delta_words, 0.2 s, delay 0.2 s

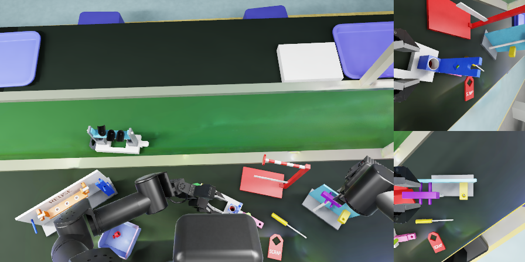R 458 1031 191, -8 99 -10, -61 -13 -78, 27. L 65 1188 187, 76 62 -20, -24 -2 -97, 44. Camera 1252, -2 92 38, 100 2 0

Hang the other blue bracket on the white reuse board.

R right 0 tipaway 0 open 1 L right 9 away 7 tipaway 1 cw 8 open 1
